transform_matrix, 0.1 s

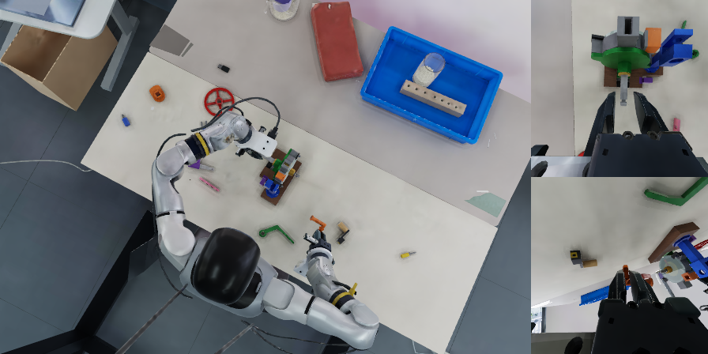R 191 -172 74, 64 21 -74, 7 94 33, 7. L 327 57 110, -3 -52 -86, -99 10 -3, 24. Camera 49 -72 1468, 16 7 -98, 40 -91 0
right matrix: -0.767 0.074 0.638 0.191 0.265 0.941 0.209 -0.172 -0.585 0.329 -0.742 0.074; gripper: 0.007
left matrix: -0.105 -0.994 -0.026 0.327 -0.850 0.103 -0.517 0.057 0.517 -0.032 -0.856 0.110; gripper: 0.024

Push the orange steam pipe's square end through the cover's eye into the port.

right matrix: -0.693 -0.008 0.721 0.220 0.286 0.915 0.285 -0.155 -0.662 0.404 -0.631 0.092; gripper: 0.000
left matrix: -0.078 -0.996 0.037 0.325 -0.781 0.038 -0.623 0.049 0.619 -0.078 -0.781 0.128; gripper: 0.028
